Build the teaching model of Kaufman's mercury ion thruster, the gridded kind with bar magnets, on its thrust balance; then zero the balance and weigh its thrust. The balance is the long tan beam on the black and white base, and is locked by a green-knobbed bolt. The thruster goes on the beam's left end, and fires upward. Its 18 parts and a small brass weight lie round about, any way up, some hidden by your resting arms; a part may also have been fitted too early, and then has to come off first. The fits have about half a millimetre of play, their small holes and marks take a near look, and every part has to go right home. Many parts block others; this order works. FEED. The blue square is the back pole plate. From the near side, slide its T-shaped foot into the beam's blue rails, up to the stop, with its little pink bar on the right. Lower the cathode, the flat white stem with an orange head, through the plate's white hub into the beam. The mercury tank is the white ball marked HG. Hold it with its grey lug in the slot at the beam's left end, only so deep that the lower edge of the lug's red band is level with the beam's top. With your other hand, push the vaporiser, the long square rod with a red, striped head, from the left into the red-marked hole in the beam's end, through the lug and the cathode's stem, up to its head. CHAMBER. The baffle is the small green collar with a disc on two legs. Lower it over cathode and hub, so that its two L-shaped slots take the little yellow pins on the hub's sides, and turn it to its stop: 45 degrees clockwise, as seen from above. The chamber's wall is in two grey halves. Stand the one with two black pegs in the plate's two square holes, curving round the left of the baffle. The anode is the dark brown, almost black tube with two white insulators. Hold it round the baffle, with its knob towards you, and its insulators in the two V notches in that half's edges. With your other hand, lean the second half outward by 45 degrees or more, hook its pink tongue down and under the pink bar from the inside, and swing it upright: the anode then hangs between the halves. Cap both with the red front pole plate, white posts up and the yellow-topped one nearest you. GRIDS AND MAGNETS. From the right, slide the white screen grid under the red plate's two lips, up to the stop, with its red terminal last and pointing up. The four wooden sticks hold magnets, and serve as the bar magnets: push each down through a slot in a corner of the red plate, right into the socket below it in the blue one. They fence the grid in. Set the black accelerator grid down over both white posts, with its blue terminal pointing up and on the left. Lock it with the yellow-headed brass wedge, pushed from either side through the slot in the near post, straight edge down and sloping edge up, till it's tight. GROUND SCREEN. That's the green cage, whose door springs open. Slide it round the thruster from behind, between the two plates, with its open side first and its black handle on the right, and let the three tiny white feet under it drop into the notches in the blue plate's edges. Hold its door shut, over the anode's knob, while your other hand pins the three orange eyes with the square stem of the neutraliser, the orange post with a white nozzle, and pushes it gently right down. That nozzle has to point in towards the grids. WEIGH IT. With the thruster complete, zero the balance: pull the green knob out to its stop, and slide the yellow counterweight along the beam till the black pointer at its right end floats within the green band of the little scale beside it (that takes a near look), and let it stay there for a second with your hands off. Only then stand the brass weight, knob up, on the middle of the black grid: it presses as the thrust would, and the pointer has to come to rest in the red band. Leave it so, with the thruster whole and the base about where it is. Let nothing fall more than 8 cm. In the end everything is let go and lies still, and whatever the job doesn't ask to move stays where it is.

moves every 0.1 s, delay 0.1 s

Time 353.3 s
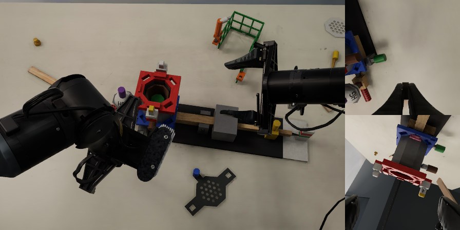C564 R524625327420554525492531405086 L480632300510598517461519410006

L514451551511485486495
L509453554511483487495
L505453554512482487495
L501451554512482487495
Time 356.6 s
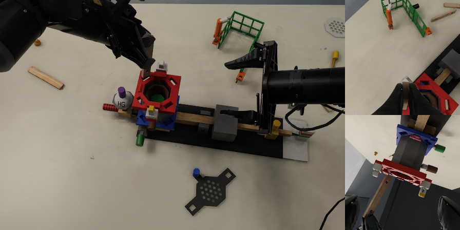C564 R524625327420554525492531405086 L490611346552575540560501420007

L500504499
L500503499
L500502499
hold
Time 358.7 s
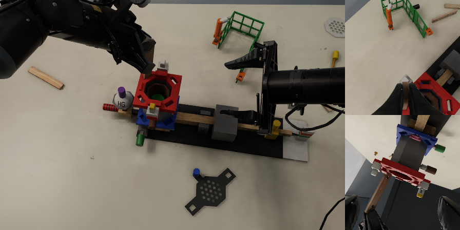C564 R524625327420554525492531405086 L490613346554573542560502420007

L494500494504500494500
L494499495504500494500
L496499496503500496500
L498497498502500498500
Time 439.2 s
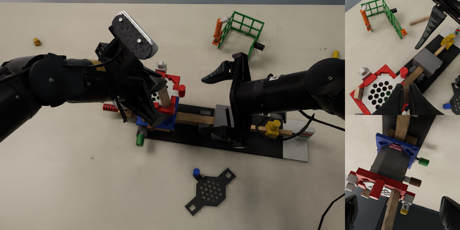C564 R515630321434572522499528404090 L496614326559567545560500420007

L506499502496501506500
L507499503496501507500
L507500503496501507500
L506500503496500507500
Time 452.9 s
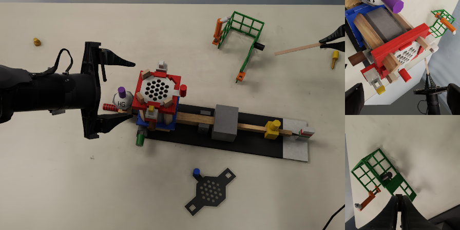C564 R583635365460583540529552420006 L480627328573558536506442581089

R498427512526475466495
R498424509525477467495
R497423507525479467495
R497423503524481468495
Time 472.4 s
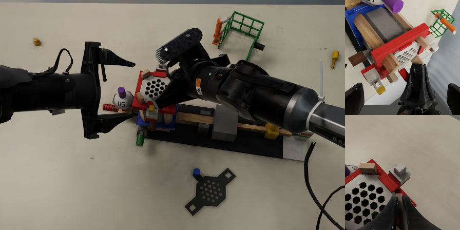C564 R501635340458569559580497560006 L480627328573558536506442581089

R500501499
hold
R501502500
R501502500
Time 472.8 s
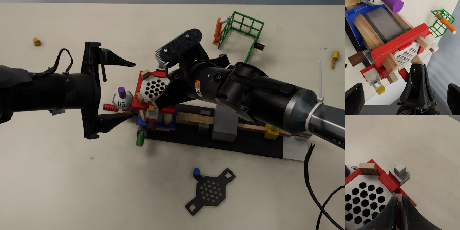C564 R501635340458569559580497560006 L480627328573558536506442581089

R501502500
R501502499
R501502499
R501502499
R501502500
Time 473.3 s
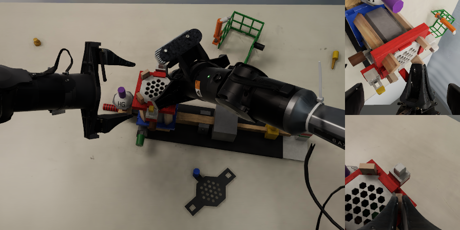C564 R501635340458569559580497560006 L480627328573558536506442581089

R501502499
R501502499
R501502499
R501502500
R501502500
R501502499
R501502499
R501502500
R501501499
R501500499
R501500499500500499514
R501500499500500499508
hold
R501492501
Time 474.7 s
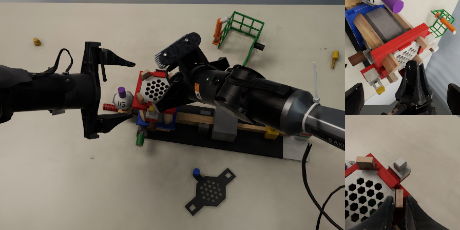C564 R501637340460570558579495561014 L480627328573558536506442581089

R500489502
R500490502
R499490501
R499491501
R499492501
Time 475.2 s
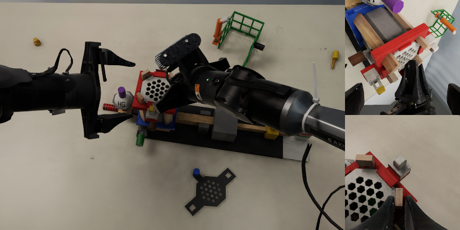C564 R502637340460570558579495561014 L480627328573558536506442581089

R499493501
R499496501
hold
hold
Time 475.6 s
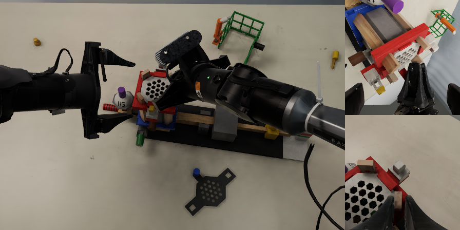C564 R501636340459569559580495560014 L480627328573558536506442581089

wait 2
R501496500
R501491499
R502482498
R503475496
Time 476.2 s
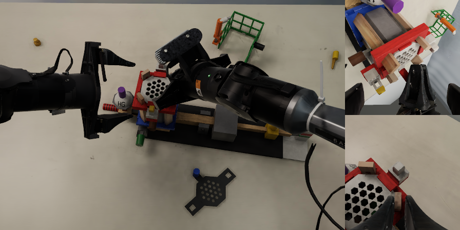C564 R501634340459569559580495560014 L480627328573558536506442581089

R510477503499502500527
R517481509498505499527
R531495526497510497514 L508499492502505502460
R542506539495514496500 L515498485505511504460
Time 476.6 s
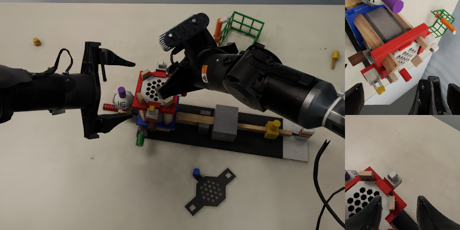C564 R504626342461570560582496558039 L480627328573558536506442581082

R553516548494517496500 L526497472512522508466
R558525550492518495500 L534495461517531511485
R561529547491518496500 L536493452522538513495
R563529543491517496500 L535492447524541513500
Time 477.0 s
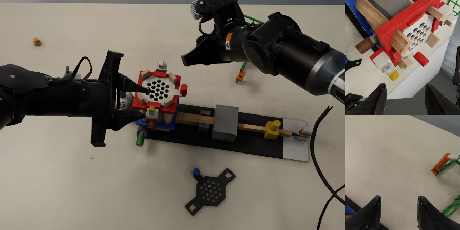C564 R521629358476574563591495541040 L489627320575561525529436571041

R566529539491517497500 L530492445526542512500
R568529536491517498500 L526493444527542511500
R570529531491517498500 L521493445527542509500
R572529527491517499500 L518493445527542508500
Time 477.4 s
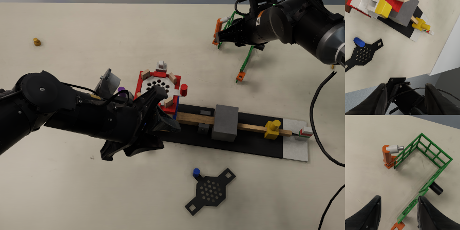C564 R543636371491580559597495522040 L500624303574567506562428531041

R573529521490516500500 L513493447528542507500
R574530518490516500500 L510493448528542505500
R575530513490516501500 L506493449529542504500
R576531509491516501500 L504492450529541503500
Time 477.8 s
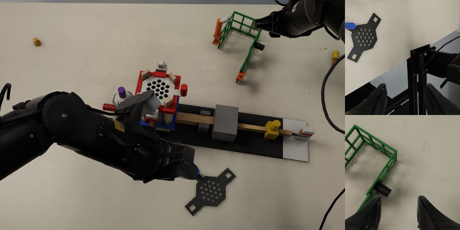C564 R567644380502585552600495503040 L506622285568573492570432478041

R576531503491515502500 L501492454529541501500
R576532500491515502500 L498492457528540500500
R573531495492515503500 L501499472527537499500
R571530492492515504500 L505506487526533498500
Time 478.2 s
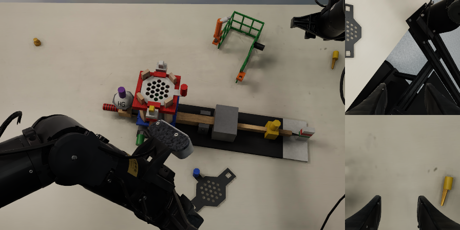C564 R592652382510589544599496485040 L508620270560579484551447432041

R556526490493512504500 L511519512524527497500
R543521491494509503500 L516531531522522497500
R522515494496504502500 L516541545521518498500
R509510496 L514545551520516498500
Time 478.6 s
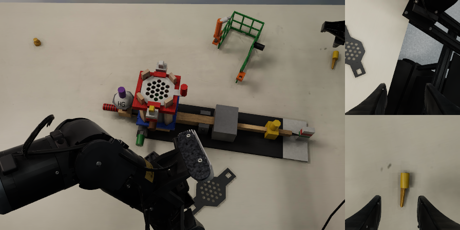C564 R611658380513592536596497472040 L511627272556582485525467409041

R502507498 L507550552519515499500
R501507498 L502553551519515500500
R501507498 L495554549518515501500
R501507498 L490554547517515502500
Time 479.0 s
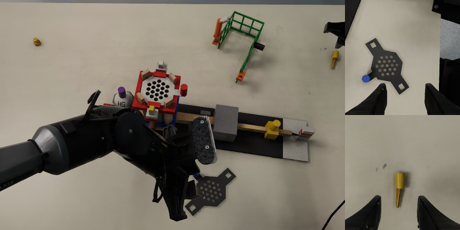C564 R612659380513592536596498472040 L513643289554584492508485401041

R501506498 L488545537514512503500
R501504499 L489535527511509503500
R500502499 L492520514507505502500
L495510506503502501500
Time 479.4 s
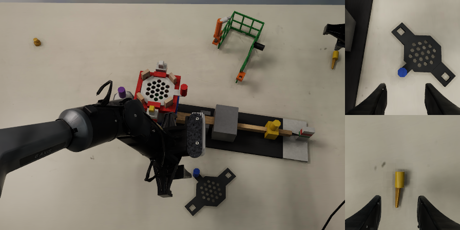C564 R612660380512593535596498472040 L510657301551586497495499400041

L497505501
L498504500
L498503500
L498503500
L498503500
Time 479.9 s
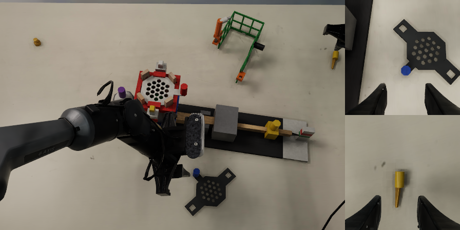C564 R612660380512593535596498472040 L509658301550586497494501400041

L498502500
hold
hold
hold
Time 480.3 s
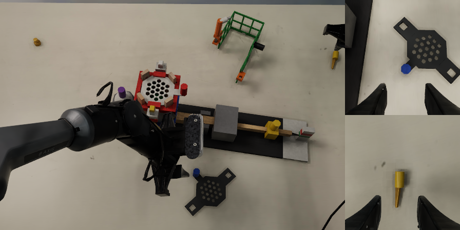C564 R612660380512593535596498472040 L509659301550587498494501400041

hold
R501504501 L503501497
R501508503 L506503494501501500500
R502517506 L508507493
R504523510 L511511490
R505525513 L511516493501501501500
R505524515 L511519497502501501500
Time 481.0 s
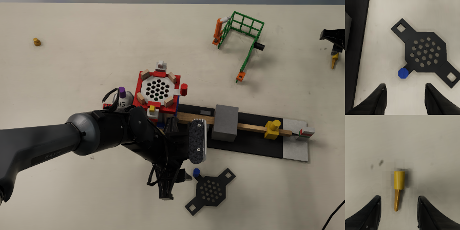C564 R612667380512594532596498472040 L511661300550587499495502400041

R505518514503500499500 L510519501
R505514513503500499500 L511518503
R504508511503500499500 L511516502
R503504510503500499500 L512513502
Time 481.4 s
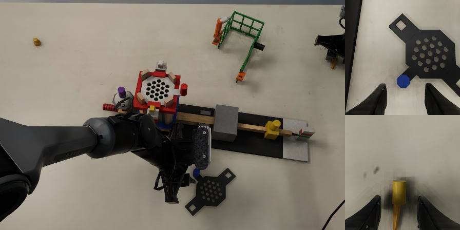C564 R613674382512594532596498472040 L513669300548588499495502400041

R503500508503500499500 L512507502
R503498507503500499500 L511504501
R502497506 L509500501
R502497506 L507498501
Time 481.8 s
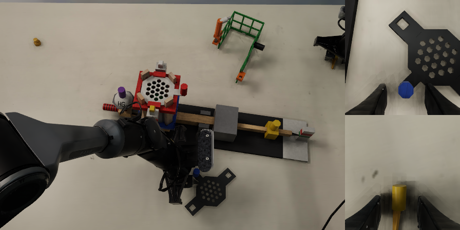C564 R613675383512594533596498472040 L515673300548588500495502400041

R502498505502500499483 L506496501501501498482
R502498505502500499483 L506496500501501499482
R502498505502500499492 L506497500501501499491
R501498503 L505497501
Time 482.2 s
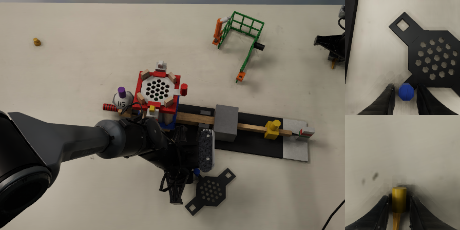C564 R613675384512593534596498472024 L515673301548587500494503400024

L504498501
L502499500
R500500500500500500477 L501499499500500500477
R500500500500500500477 L500500499500500500477
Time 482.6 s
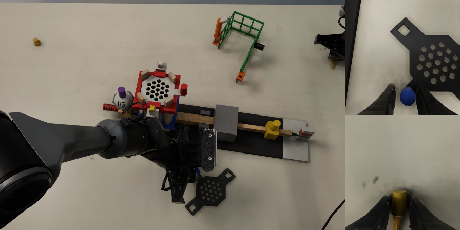C564 R613675384512593535596498472018 L516672301549587500494504400019

R500500500500500500488 L500500500500500500488
R500500500500500500489 L500500500500500500488
R500500500500500500489 L500500500500500500488
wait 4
L500496499
L500492497
R500495500 L500484493
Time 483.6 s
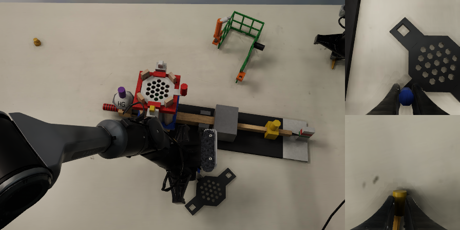C564 R613675384512593535596498472013 L517672301549587500494503400013

R500490500 L500477489
R496480499500499500490 L500472484
R493471498 L499472481
R479467496499495501490 L498470482
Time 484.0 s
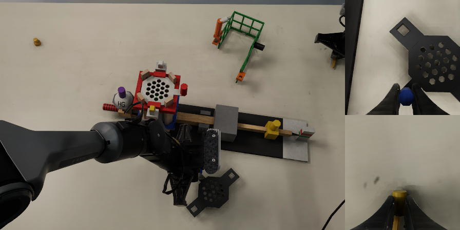C564 R613673384512593535596498472013 L517665298549587502494505400013

R465468494498491502490 L497469484498499500490
R448474489497487502490 L497460496497496499490
R437481483496484503490 L498451508497494498490
R432487476495482503490 L495443520498491497490
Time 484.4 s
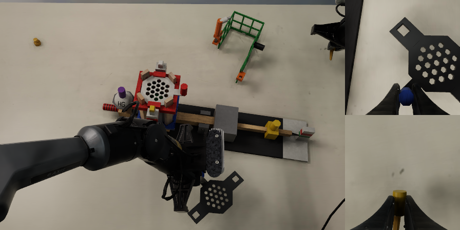C564 R603663383509593536598498480013 L517655295550587501495504400013

R432488472495482504490 L489440528498489498490
R434488468495482503490 L482444535499485499490
R436488466496482503490 L478449539499483500490
R438489462496481503490 L473455544499481500490
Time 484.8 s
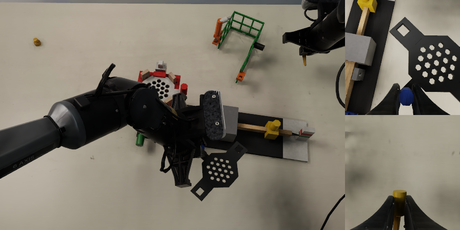C564 R582659375499594533600501501013 L515637304551586505507502400013

R440490459496481503490 L469458546498480500490
R443490456496481503490 L464460545498480500490
R444491454496481503490 L461460543499479499490
R445491453497480502490 L458466540499479500490
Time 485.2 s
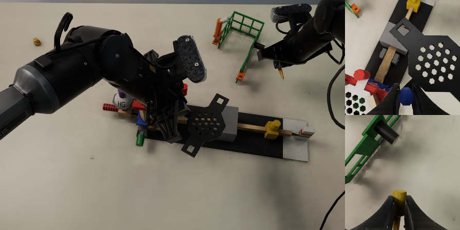C564 R563656362490595528598504522013 L505624320548586515529501404013

R445491453498479501490 L455471538500478500490
R445491453500477501490 L454488534500478500490
R446491453501476500490 L453503531500479500490
R449492451502475500490 L462515523500483500490
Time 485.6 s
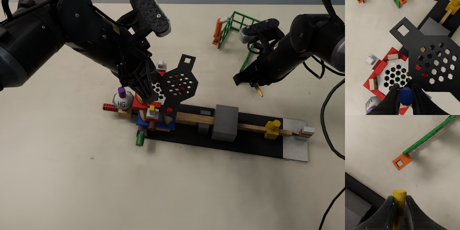C564 R546653347483596524589505545013 L491617333543587526551501414013

R451492449503475500490 L471523517501487500490
R455493446503475500490 L483520510501492500490
R458493444503475500490 L491514505502495500490
R463494441503474500490 L496506503502498499490
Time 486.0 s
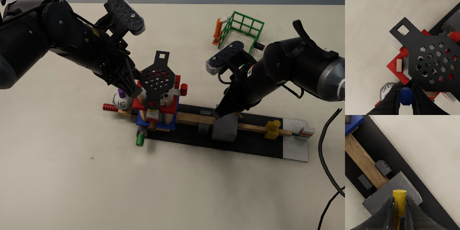C564 R530650331477595521573503568013 L482625337538587531562501421013

R467495438503473500490 L497502502
R472497435503473500490 L498498502
R476498434503472501490 L498498501
R482500433503472501490 L499497501
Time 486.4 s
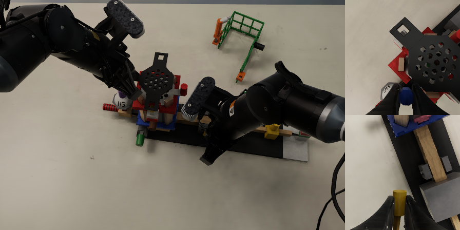C564 R520648311471594516548500587013 L481626338537587531562502422013

R485501433503472501490 L499498501
R482506446503476501490 L499498500
R478511459502480501490 L499498500
R468521481501487502490 L499498500
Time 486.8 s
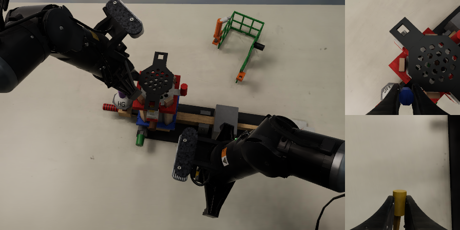C564 R514649291466594510520497598013 L481626338538587532563501422013

R460531497499493501490
R457539506498497500490
R456541509
R468539506
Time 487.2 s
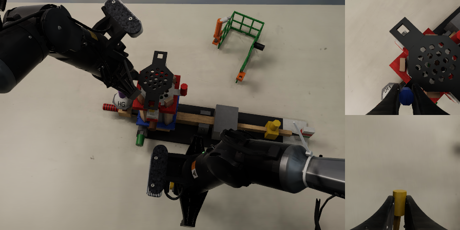C564 R502659289465594506511498599013 L481626338538587532563501422013

R479538503
R490530501
R495523500
R498515499
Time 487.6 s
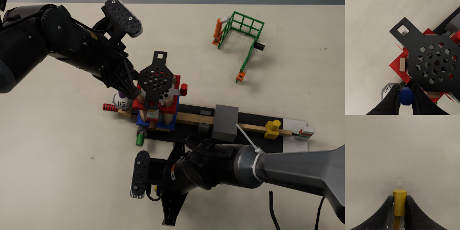C564 R495671291464593506511498599013 L481626338538587532563501422013

R501511497
R503508496
R504506496
R504505496
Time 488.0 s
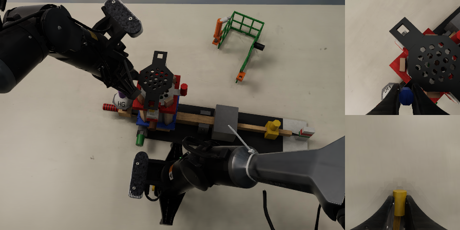C564 R494673292463593507511497599013 L481626338538587532563501422013

R504505495
R504505495
R503504496
R501502498
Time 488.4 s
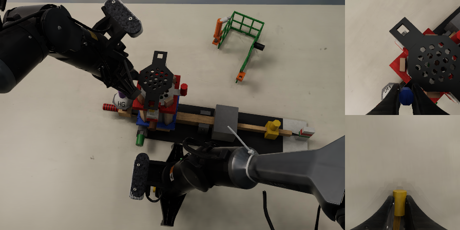C564 R495674291464593506511498599013 L481626338538587532563501422013

hold
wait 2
R500501499500500500514
R500500499500500500507
hold
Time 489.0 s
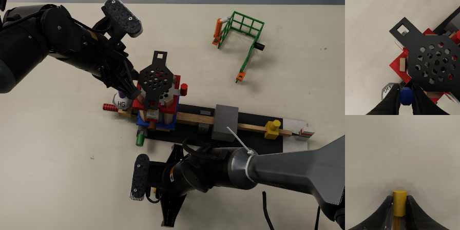C564 R495674291464593506511498599018 L481626338538587532563501422013

hold
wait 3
R503494501
R505489501
R509478500
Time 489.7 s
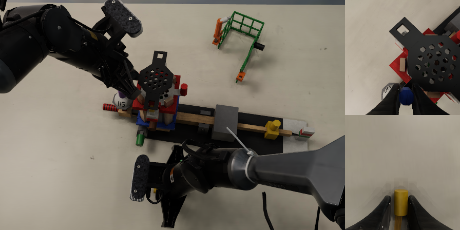C564 R495674290464593505511498599019 L481626338538587532563501422013

R512468499
R518463498497504499540
R522462497494509498540
R529463492487520497540
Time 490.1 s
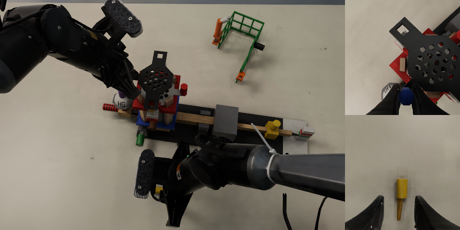C564 R498665289464593505513500599044 L481626338538587532563501422013

R533465489482528497536
R533466488479535498523
R531468487477539499508
R521470492479543502500
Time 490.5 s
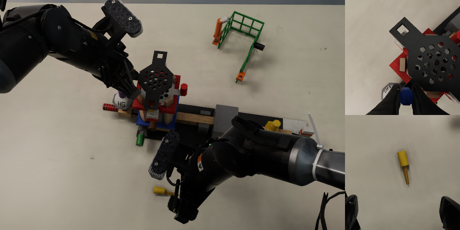C564 R508654287467594499543516589089 L481626338538587532563501422013

R512471499481545505500
R505471506483546507500
R501471511484546509500
R501470513484546511500
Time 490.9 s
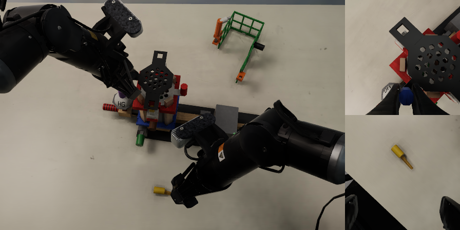C564 R511645287462593498579533551090 L481626338538587532563501422013

R500468514484545512500
R500467514483544513500
R501467514483544514500
R501465515482544515500
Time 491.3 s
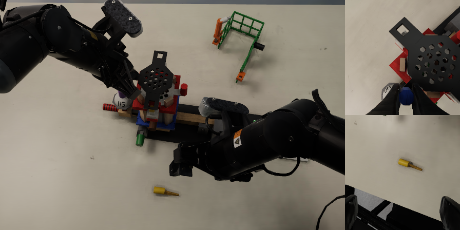C564 R511636291453588504588547500090 L481626338538587532563501422013

R502464516481543516500
R503463516481543517500
R503461516481542518500
R504461515480541520500
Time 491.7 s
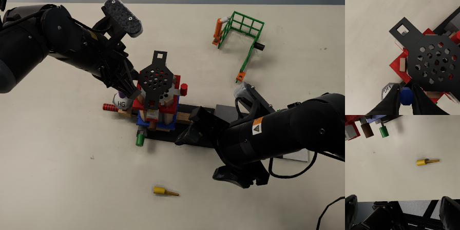C564 R511627295444582510568552448090 L481626338538587532563501422013

R505460515480540521500
R506460514479539522500
R507460513478538523500
R507459512478537524500
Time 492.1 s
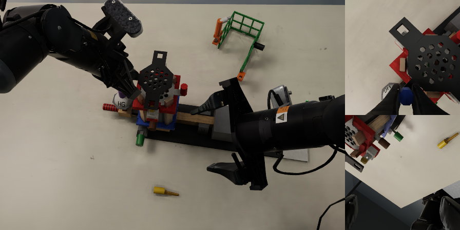C564 R512616299435574519525544414090 L481626338538587532563501422013

R508459512478536525500
R504466517482528521500
R500474523485521517500
R492492537495507508500
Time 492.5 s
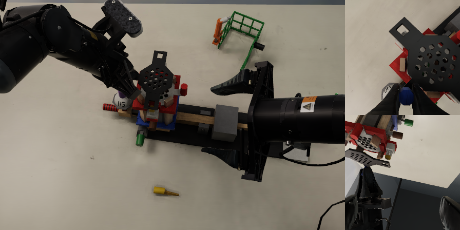C564 R514606304429565527483522404090 L481626338538587532563501422013

R485510549502497500500
R482525556508489495500
R482535558510486493500
R487529548510488495500
